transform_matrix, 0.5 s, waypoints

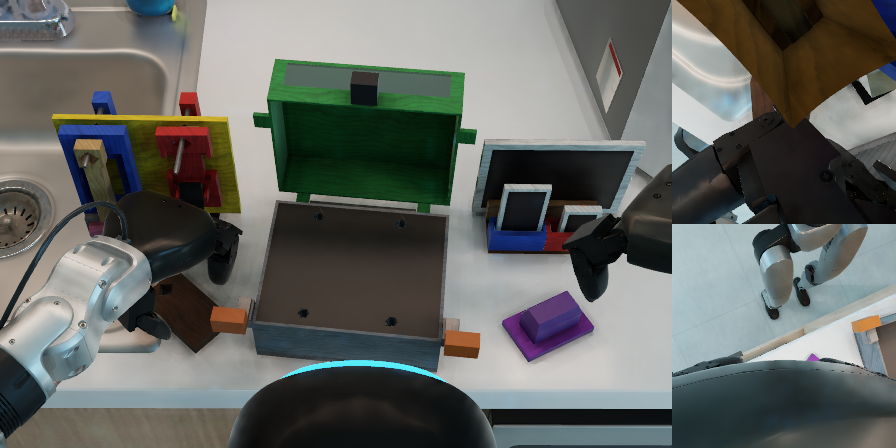R 260 -199 150, -25 20 -95, 39 92 10, 54, tips -43 49 123, -42 111 117, -61 44 48. L 328 153 33, -21 -26 -94, 78 -62 -1, 59, tips 42 51 124, 45 118 118, 60 45 48. Camera -114 -2 757, 59 3 -81, 4 -100 -2
right matrix: -0.889 0.387 -0.246 0.260 0.343 0.917 0.205 -0.199 0.305 0.098 -0.947 0.150; gripper: 0.054; thumb: -0.043 0.049 0.123; index: -0.042 0.111 0.117; middle: -0.061 0.044 0.048
left matrix: 0.586 0.781 -0.214 0.328 0.738 -0.624 -0.256 0.153 -0.334 -0.008 -0.943 0.033; gripper: 0.059; thumb: 0.042 0.051 0.124; index: 0.045 0.118 0.118; middle: 0.060 0.045 0.048

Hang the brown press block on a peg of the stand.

right matrix: -0.889 0.386 -0.244 0.260 0.342 0.917 0.205 -0.199 0.303 0.099 -0.948 0.150; gripper: 0.060
left matrix: 0.586 0.782 -0.211 0.326 0.742 -0.623 -0.248 0.150 -0.325 -0.011 -0.946 0.012; gripper: 0.065; index: 0.045 0.117 0.118
